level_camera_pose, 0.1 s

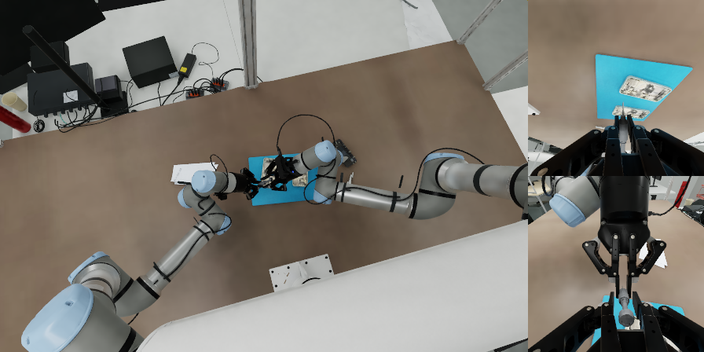R 18 1188 330, -74 65 -20, -25 1 97, 32. L -6 1201 324, 62 77 16, -24 0 97, 16. Camera 1337, 1 96 29, 100 -1 0
R505797332426565480475501597032 L499800331562577516476500597016

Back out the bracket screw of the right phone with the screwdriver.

R505797333426565480475501597000 L499800331562577516475500597000
